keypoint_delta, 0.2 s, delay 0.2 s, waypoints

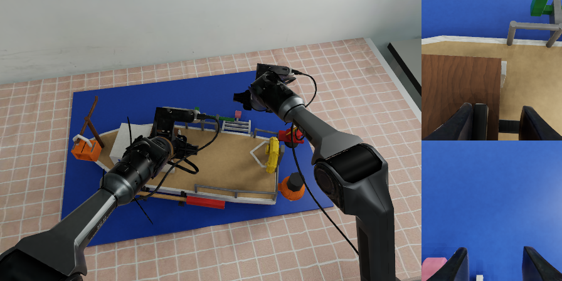R 137 701 568, 7 87 48, 99 0 -15, 35. L -94 654 408, 9 79 61, 99 0 -15, 31. Camera 779, 0 84 54, 100 0 0

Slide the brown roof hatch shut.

R500501500496499502505499499 L510497500504501499496501500
